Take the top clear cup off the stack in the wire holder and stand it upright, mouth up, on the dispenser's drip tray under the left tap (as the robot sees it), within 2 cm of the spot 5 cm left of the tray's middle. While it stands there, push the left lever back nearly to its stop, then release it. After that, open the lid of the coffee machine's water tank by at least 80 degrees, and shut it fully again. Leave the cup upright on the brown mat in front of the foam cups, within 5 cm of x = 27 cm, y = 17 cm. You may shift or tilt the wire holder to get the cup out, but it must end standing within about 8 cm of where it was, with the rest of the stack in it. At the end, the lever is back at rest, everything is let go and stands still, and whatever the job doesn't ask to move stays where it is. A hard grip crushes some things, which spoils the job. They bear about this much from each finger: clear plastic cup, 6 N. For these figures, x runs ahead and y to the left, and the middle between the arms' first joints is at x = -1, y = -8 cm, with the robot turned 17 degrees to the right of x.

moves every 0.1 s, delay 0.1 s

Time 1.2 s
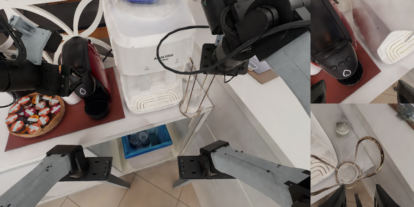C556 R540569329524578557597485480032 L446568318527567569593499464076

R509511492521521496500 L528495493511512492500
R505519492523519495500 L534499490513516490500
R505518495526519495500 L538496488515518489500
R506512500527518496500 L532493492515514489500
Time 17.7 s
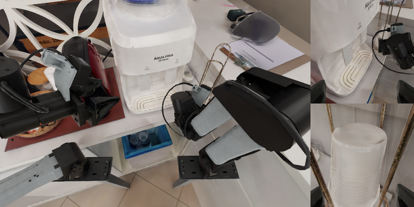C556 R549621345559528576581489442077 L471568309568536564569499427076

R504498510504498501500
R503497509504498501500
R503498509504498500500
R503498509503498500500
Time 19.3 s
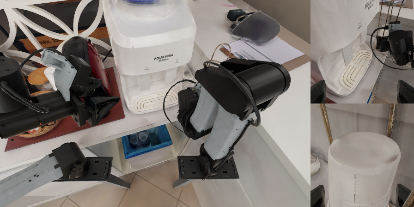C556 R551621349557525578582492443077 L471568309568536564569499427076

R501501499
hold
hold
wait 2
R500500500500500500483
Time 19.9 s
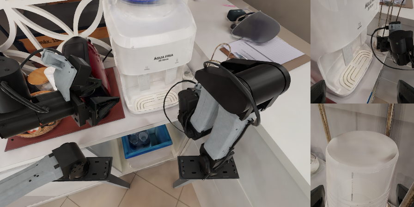C556 R551621349557525578582492443077 L471568309568536564569499427076

R500501500499500499483
R500500500500500499490
hold
hold
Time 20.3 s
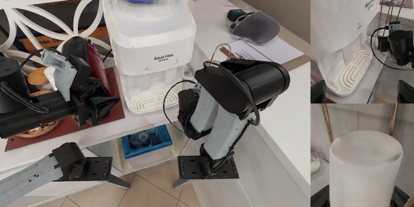C556 R551621349557525579582492443062 L471568309568536564569499427076

hold
hold
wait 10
R501494499
R500489498502500499500
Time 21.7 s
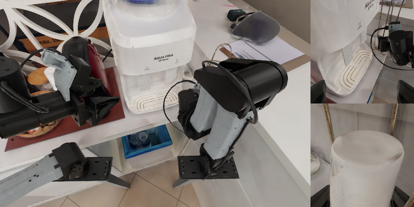C556 R551621349557524578582492443062 L471568309568536564569499427076

R500483498503500498500
R500481498503500497500
R500477499503500496500
R499474499504500496500
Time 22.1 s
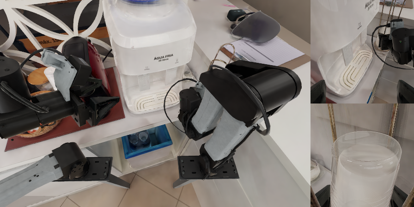C556 R552614349559519579581493441062 L471568309568536564569499427076

R498472499504499495500
R498471499504499494500
R498468500505498492500
R497465501506498492500
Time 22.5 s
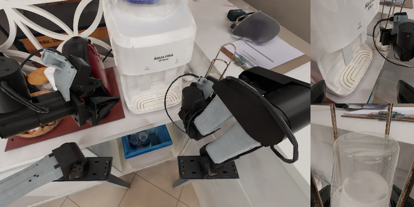C556 R552607348561512579580493440062 L471568309568536564569499427076

R496459502508497492500
R495454502509497493500
R494453503507497495500
R493455505505496497500
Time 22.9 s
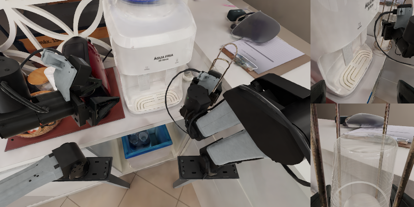C556 R553596347562502578578492438062 L471568309568536564569499427076

R492458507502496498500
R491466508498495497500
R491471508494495496500
R491472508493494497500
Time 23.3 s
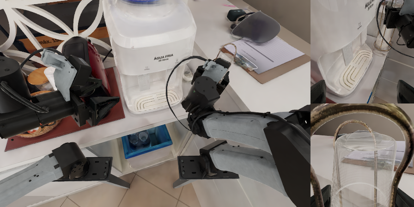C556 R553583347563498577577497437062 L471568309568536564569499427076

R491468508493494498500
R491467508493494498500
R491466508493494499500
R491466507493494500500
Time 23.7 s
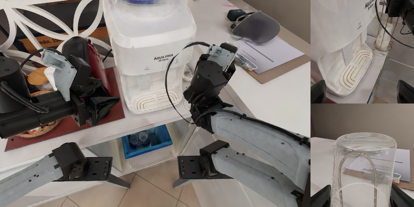C556 R553569348563500577577494437062 L471568309568536564569499427076

R492462506493494501500
R492459504493494501500
R493472503494494501500
R491483502493488504500
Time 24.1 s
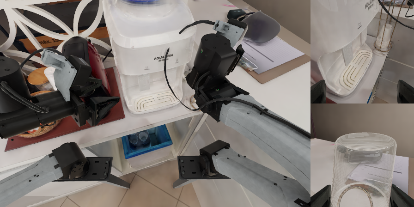C556 R552557349563503577577493437062 L471568309568536564569499427076

R489491502491482508500
R486489499491478513500
R484488495491476516500
R480495490489475518500 L511494503505505499500
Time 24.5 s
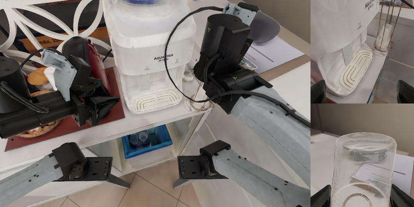C556 R552552348554512583584496446062 L471568309568536564569499427076

R477501487487475518500 L522489507511510499500
R474504484487475520500 L530484510516514498500
R472506480487475520500 L535482511519517498500
R470508478488475521500 L534478509522518497500
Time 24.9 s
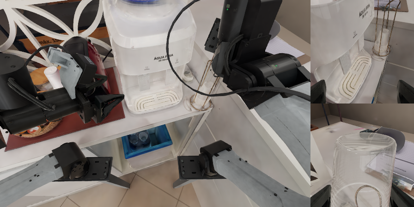C556 R548549344535527590592506462062 L476567312573531561563506422076

R468508476488476522500 L533475507524518497500
R465508476488476522500 L530474504526518497500
R464508476488476522500 L528474504527517497500
R462509476488477523500 L524476503527516497500
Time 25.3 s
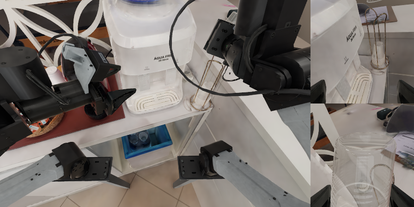C556 R542550338513541590596519477062 L484562314582518555551522417076

R461509475488477523500 L522477501527516497500
R458507475488477523500 L520478499528515498500
R458506475488477523500 L518479498528515498500
R457505475488478523500 L516481496529514498500
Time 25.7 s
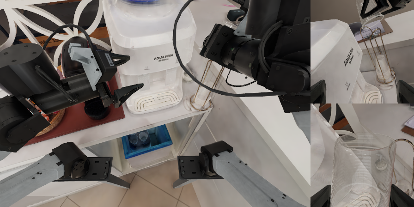C556 R535553333491551586594534490062 L489558316588505547541540418076

R457505475488478523500 L514483496529513498500
R457503474488478523500 L512485494529513499500
R457502474488479524500 L510485493529512499500
R458499473487479524500 L508487492529511499500
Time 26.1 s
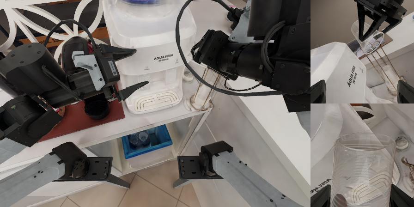C556 R527556328469557576587549499062 L492555316593495537533560427076

R458497473487479524500 L507489490529511499500
R460496472487479523500 L506492490529510499500
R460494470487479523500 L505493490529509500500
R461491468487479524500 L503495489529509500500
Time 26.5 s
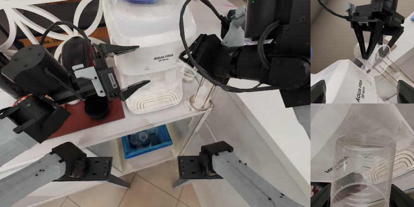C556 R518557323447558561576565504062 L494553315596485526527578444076

R462490467486479524500 L502496488529508500500
R465489467485479524500 L501499488529508500500
R466488466485479523500 L500500487529508501500
R468486465485480523500 L499502487528507501500
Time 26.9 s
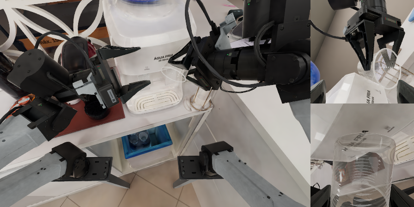C556 R511557319431555547565576505062 L494553313597481516524590462076

R469484463485479524500 L499503486528506501500
R472482462484480524500 L500504489520505501500
R474482462483479523500 L500503493513504501500
R480486469486484518500 L500503497506502501500
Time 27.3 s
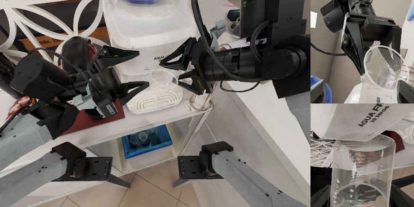C556 R505555313417547530550586503062 L493553310597479507522596482076

R483485470487485518500 L501504499
R485483471488485517500 L501506500
R484482469488484518500 L501506502
R486483470489485516500 L501506503
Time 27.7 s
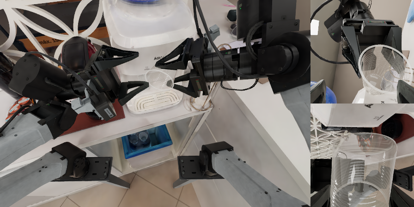C556 R503554311412542522543590498062 L493553309598479504522597486076

R487482470490486516500 L501505504
R488482469490486516500 L501504504
R489481469489486516500 L501504504
R489480469489485516500 L501504503
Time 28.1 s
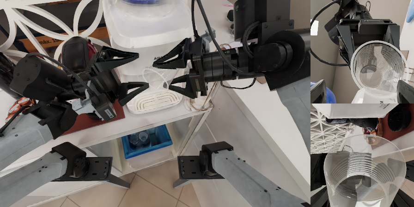C556 R502553309409538516537593495062 L493553309598479504521597486076

R490479469489485517500 L501503503
R491480471491487515500 L500501502
R493483475493489512500
R495486479495492510500 L500497498
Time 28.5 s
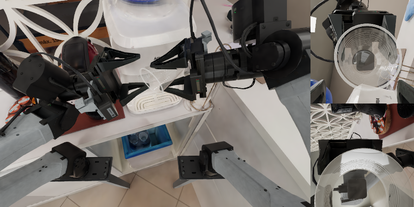C556 R500550306405531508531595492062 L494555310598480506520596483076

R496488482495493508500 L499497498
R497489483496493508500 L499497497
R497489484497493507500 L499497497
R497489485497494507500 L499497497
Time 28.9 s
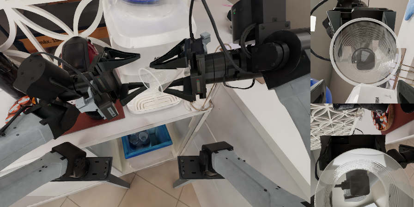C556 R500550305404529504528595490062 L494555310598480506521596483076

R498491488499495505500 L500497498
R498493492499497504500 L500498498
R499495495 L500498498
R500497498 L500498498
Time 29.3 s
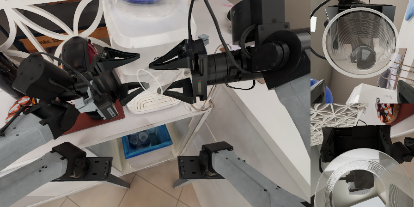C556 R500548303403525500525596488062 L494555310598480506521596484076

L500499498
hold
hold
hold
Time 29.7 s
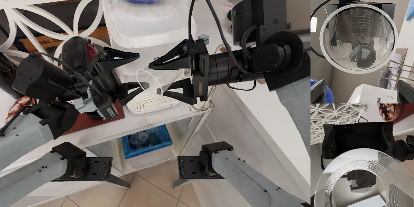C556 R499548302403524500524596489062 L494554310598480506521596484076

hold
R503500506502504499500 L493501504500501500460
R505500511503508498500 L485503509500502499460
R507500516504512497500 L486503505499499500460
R508501519504514497500 L492504495498498501473
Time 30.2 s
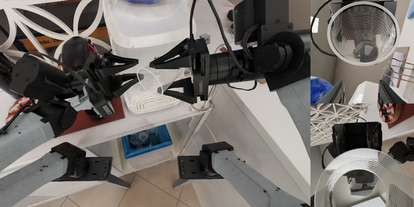C556 R500547303403524504524597489062 L490555314598479508522596484028

R509503522504515496500 L502498483498498501482
R509505525502516496500 L509496480498496501495
R510505525502516496500 L517500488496495502500
R509506526502516497500 L520502498494493503500
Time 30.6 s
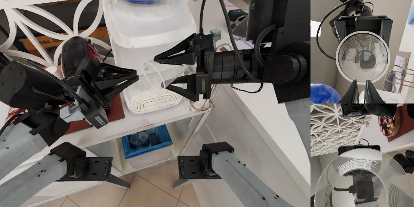C556 R502546306405526517525597491062 L492551302597477503523596486009

R508505522502513497500 L516501505496492503500
R508504521502513497500 L514500511498493502500
R508503520502512497500 L513498514500495501500
R508504519502512498500 L514497514501498500500
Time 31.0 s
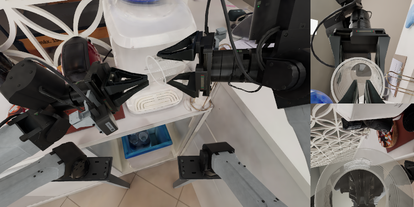C556 R504547310408527527525596490062 L497552302598480505521596482009

R507504517502510498500 L511496510
R505504514501508498500 L508490505504499498500
R504503512501506499500 L506486501505499497500
R503503510501505499500 L507485501505498497500
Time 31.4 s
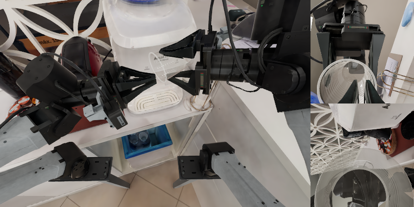C556 R505547312409528532526596489062 L500553304598482505519596480009

R503503509501504499500 L509488503504498498500
R503503508501503499500 L507490504504497498500
R502502506 L504491505504497498500
R502502504 L502492504504497498500
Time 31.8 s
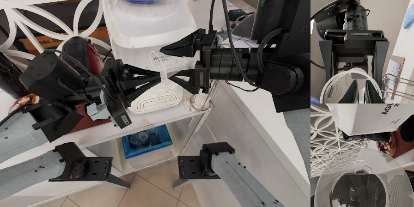C556 R505547313410528534526596489062 L502553304598481504519596481009

R501501503 L501491503503497498500
L501492503503498498500
L501492502503498498500
L500493502503498499500
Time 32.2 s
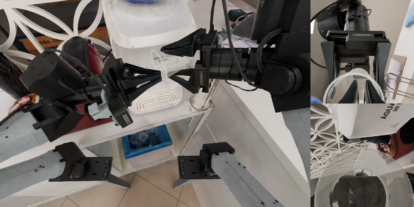C556 R506547314411528535526596490062 L503552305598480505520596482009

L500495501
L500498501
hold
L500502500
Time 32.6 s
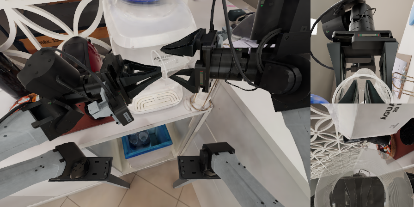C556 R506547314411528535526596489062 L503550305598479506522597485009

L500502500
L500503500
L500502500
L500502500
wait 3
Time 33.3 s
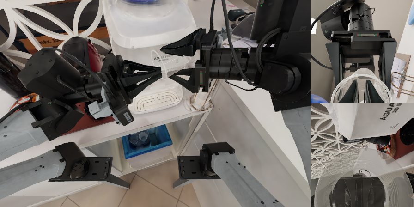C556 R506548314411528535526596490062 L503550305598480506521597485009

hold
L504500498
L509499496
L512497496500499500500
L512496501500497500500
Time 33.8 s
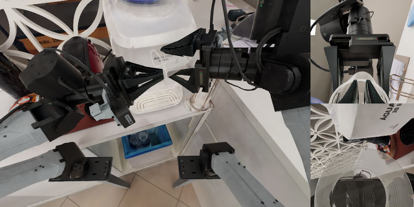C556 R506548314411528535526596490062 L505550303598480504520597484009

L511496506499494500500
L511497509499492500500
L510498511498490501500
L509498513498489501500
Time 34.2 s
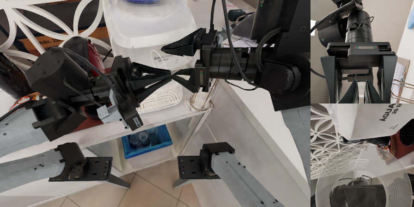C556 R506548315411528536526596489062 L508549302598480506521597484009

L506500514498490501500
L503501514499492501500
L489505512499495500500
R499500498 L476508510500498500500
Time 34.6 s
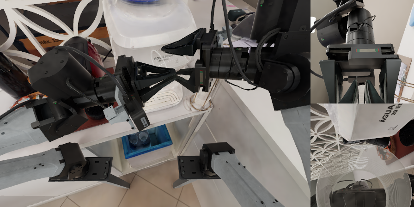C556 R506548315411528536526596489062 L509549302598480508521597484009

R497500493499496501500 L463512509499497501500
R493499486498491502500 L458516506497497501500
R493499485498490502500 L467517498496500502500
R492499484498488502500 L474519497495505503500
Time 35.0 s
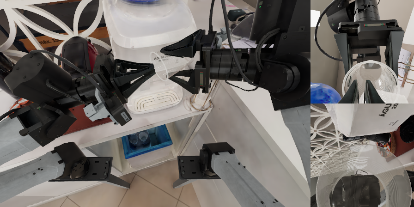C556 R505548312409528531525596489062 L495549306596477516525596490009

R492498485498488501500 L480521501495507503500
R492497486498489501500 L483521503495508503500
R492497485498488501500 L490513499497511501500
R492498484498488502500 L496506498500512500500
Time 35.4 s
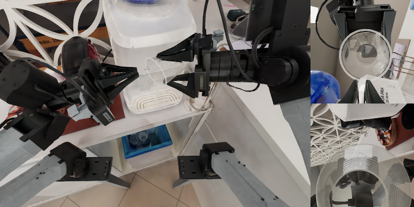C556 R503548309406527520525596489062 L489553309597480515522597486009

R493497485498489502500 L500505500500511499500
R495498489499492501500 L500505498500508500500
R496497490500493501500 L501503496501506499500
R496497490500493501500 L502501496501504499500
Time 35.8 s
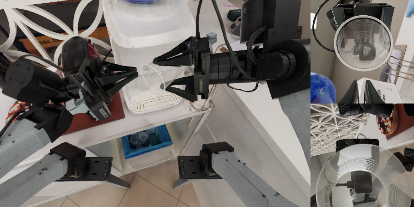C556 R501548305404526510525596489062 L489554309598479507522597486009

R495497490499492501500 L504503500
R495497489499492501500 L505506502498502501500
R495497491499493501500 L505505502
R497497493499495501500 L504503501
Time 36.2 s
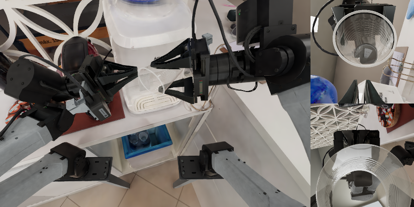C556 R500548303403525503525596490062 L490554310598479506521597485009

R498497495500497501500 L502502501
R499497498 L501502502
R499497498 L501501502
R499498499 L501501502
